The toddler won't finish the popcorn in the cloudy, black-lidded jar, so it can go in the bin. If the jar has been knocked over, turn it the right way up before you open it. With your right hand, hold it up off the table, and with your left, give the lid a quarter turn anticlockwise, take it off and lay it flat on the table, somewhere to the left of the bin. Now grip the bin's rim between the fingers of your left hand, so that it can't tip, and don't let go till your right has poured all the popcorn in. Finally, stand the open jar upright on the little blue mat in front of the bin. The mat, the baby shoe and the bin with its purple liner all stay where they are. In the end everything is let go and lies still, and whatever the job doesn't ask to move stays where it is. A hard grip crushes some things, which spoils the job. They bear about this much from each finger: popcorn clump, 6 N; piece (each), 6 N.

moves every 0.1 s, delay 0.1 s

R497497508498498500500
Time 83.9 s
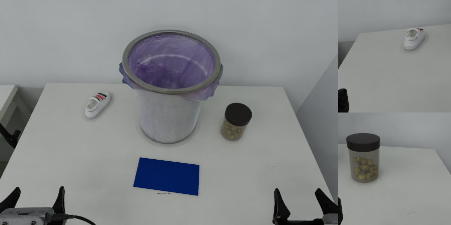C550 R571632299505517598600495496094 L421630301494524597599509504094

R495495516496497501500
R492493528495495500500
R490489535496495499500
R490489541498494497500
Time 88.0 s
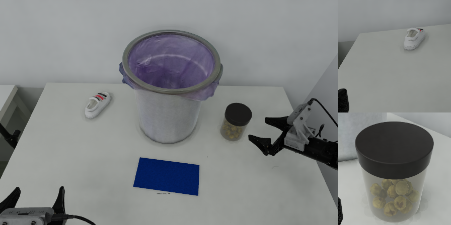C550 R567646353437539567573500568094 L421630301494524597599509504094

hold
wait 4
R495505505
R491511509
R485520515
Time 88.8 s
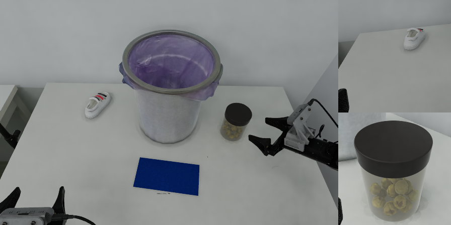C550 R567646354438539568574500567094 L421630301494524597599509504094

R479528518
R477530521
R479526521
R483518517
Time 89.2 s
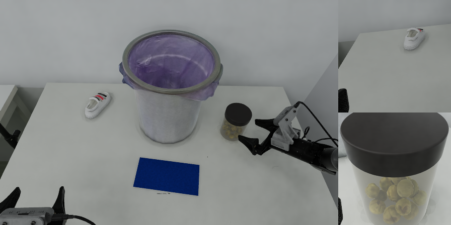C550 R561655359438539568575502567094 L421630301494524597599509504094

R485512515
R486508514502497500500
R486507513502497500500
R487505511502497500500
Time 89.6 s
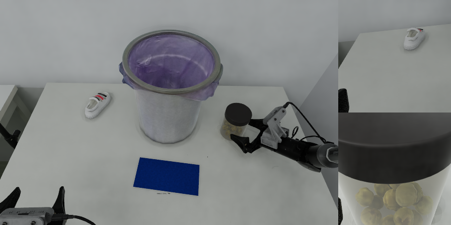C550 R558660363439540568575502566094 L421630301494524597599509504094

R490503507502497499500
R490501506502497499500
R490500506503497499500
R489501507503497499500
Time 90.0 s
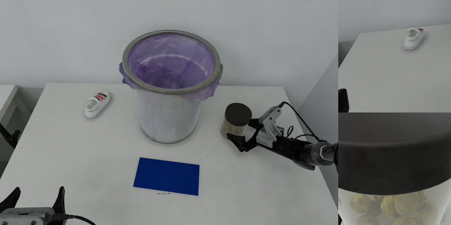C550 R556662365439540568575502566094 L421630301494524597599509504094

R489501507502497499500
R489500507502497499500
R491499505502497499500
R493498504502497499500
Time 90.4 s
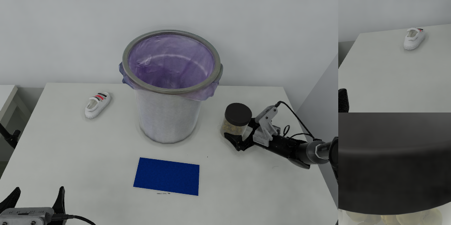C550 R554663367439540569575502566094 L421630301494524597599509504094

R494497502502497499500
R495497502502497499500
R494496501502497500500
R494496501503497500500
R495497501502497500500
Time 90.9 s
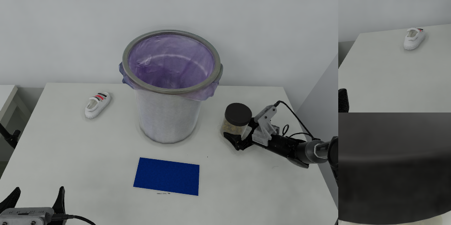C550 R554663368439540569575502566094 L421630301494524597599509504094

R496497500502497500500
R497497500
R497498499
R498499499
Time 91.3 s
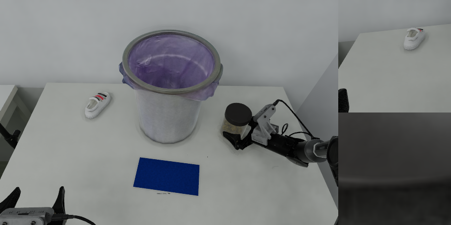C550 R553663368438539568574500567094 L421630301494524597599509504094

hold
hold
hold
hold
R500500500500500500460
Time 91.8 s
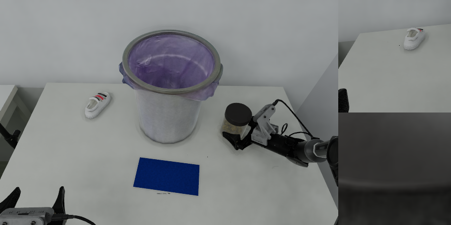C550 R553662368437539568573500568094 L421630301494524597599509504094

R500500500500500500460
R500500500500500500460
R500500500500500500460
R501500500500500500460
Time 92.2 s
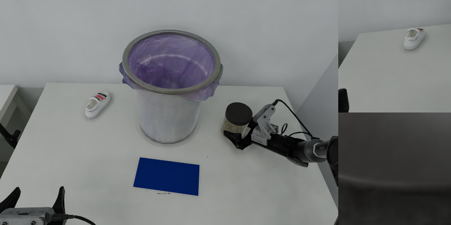C550 R553662368437539568573500568080 L421630301494524597599509504094

R500491500 L504499500499503501500
R500482500 L507498500498505502500
R496472495500499499490 L515495500496510505500
R494462491500498499490 L522491500495515507500
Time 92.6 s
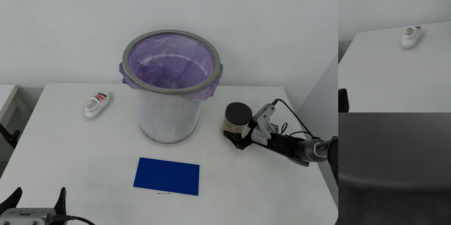C550 R552661367436539567572500569080 L422631300497526597599511501094

R487467482500495498490 L527486500495518509500
R480477473499493498490 L530478499496520509500
R477487467499492498490 L532474499497521508500
R475491466499491498490 L533474498497522508500
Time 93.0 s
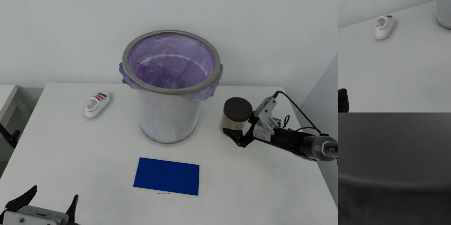C550 R547651362433540562567497574080 L430633300512536593596520480094

R475491466500490498490 L533475498498522508500
R475492466500490499490 L533475497498522507500
R475493465500490499490 L534475497498522507500
R475494465500490499490 L534476497497522507500
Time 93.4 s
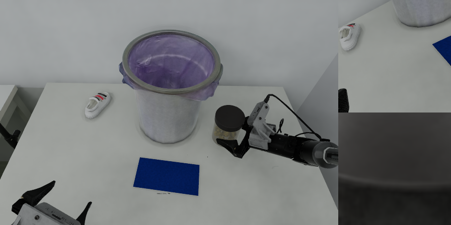C550 R539648351426541554557496582080 L440631298530544584585527455094

R475495465500489499490 L533477497497522507500
R475496465500489500490 L533477497497522506500
R475498464500489500490 L533478497497522506500
R475499464500489500490 L533478497497522506500
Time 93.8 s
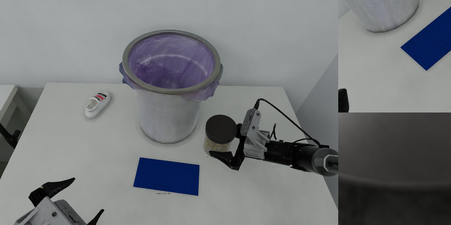C550 R530645339420542543545494589080 L450629296544553572569532435094

R476500464500489500490 L534478497496523505500
R476500464500489500490 L534478497496524505500
R476501464499489500490 L535477497496524504500
R476502464499489500490 L535476496497524503500
